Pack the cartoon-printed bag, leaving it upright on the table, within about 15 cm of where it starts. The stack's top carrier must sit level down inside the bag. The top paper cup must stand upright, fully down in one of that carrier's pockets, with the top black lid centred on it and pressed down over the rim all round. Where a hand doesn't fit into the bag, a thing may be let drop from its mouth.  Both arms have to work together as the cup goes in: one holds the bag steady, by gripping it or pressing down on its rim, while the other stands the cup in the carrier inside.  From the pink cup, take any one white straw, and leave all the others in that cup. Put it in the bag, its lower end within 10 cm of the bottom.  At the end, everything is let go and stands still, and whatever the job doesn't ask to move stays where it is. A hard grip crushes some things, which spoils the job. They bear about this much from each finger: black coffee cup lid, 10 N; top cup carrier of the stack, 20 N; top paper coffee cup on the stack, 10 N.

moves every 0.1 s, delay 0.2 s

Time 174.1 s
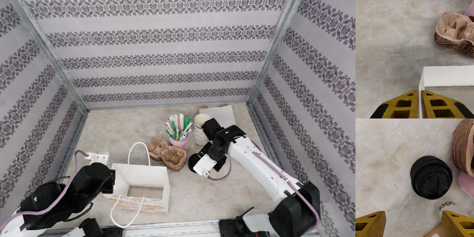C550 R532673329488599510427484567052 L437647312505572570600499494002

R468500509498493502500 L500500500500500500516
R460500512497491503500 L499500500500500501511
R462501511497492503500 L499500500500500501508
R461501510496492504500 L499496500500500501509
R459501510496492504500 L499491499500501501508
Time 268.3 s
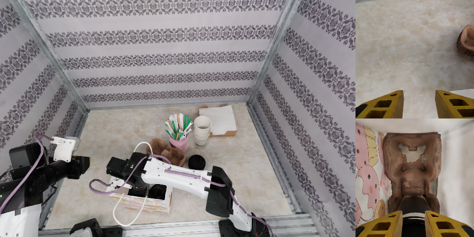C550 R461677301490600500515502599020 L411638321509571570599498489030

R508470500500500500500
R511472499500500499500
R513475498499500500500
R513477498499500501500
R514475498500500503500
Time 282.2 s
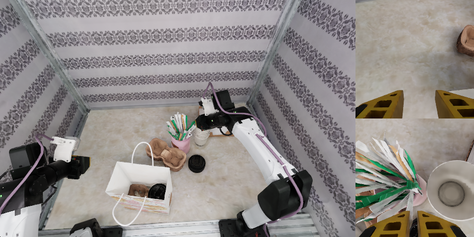C550 R523648367454577545587528540005 L411638321509571570599498489030

R500483492503497502500
R499484495503498502500
R499482497504498502500
R499482497504498502500
R499483499505499502500
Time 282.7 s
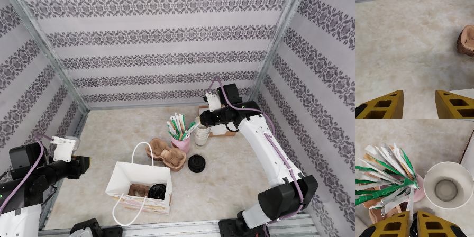C550 R525642366454577544587528541005 L411638321509571570599498489030

R499485500505499503500
R499488500504499502500
R499491501503500502500
R498494502
R499498502
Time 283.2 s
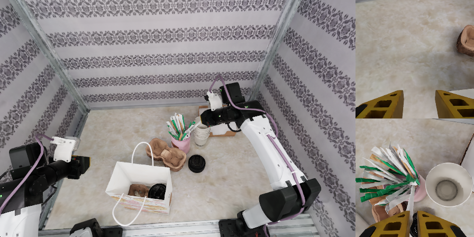C550 R526638365453576545586528543005 L411638321509571570599498489030

R499498503
R499498503
R499498503
R499499503
R499499502
R499499502
hold
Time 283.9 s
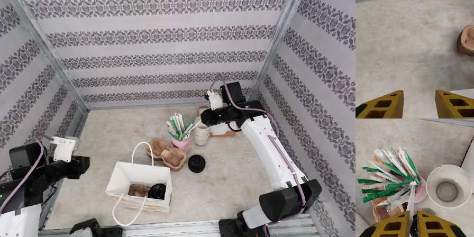C550 R525637365452575546586528543005 L411638321509571570599498489030

hold
hold
hold
hold
hold
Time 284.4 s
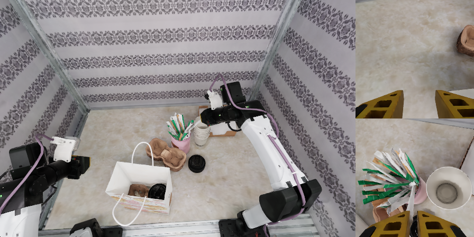C550 R525637365452574546585528543005 L411638321509571570599498489030

R502495499
R504490497
R507480494
R511477489
R513477486495499499500
R513483485492499498500
R510486484492498498500
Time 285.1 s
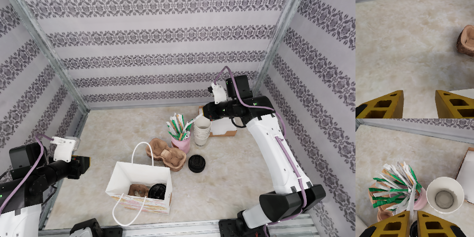C550 R527624365451569553585527544005 L411638321509571570599498489030

R508486483493498498500
R505481479497496499500
R502476477500495500500
R495485471500492499500
R489496466499490498500
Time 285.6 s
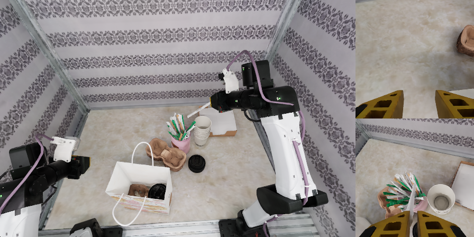C550 R531605360449563558585526546005 L411638321509571570599498489030

R487506467497489497500
R483505459498487497500
R481504455500486497500
R479506453500485496500
R485510466499488496500
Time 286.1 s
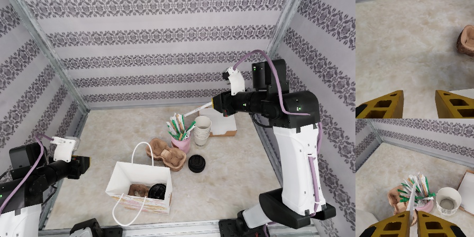C550 R528597348442557558580523556005 L411638321509571570599498489030

R486509469500488496500
R484512469499488495500
R480510463500486495500
R486509471500489495500
R489509471501491495500
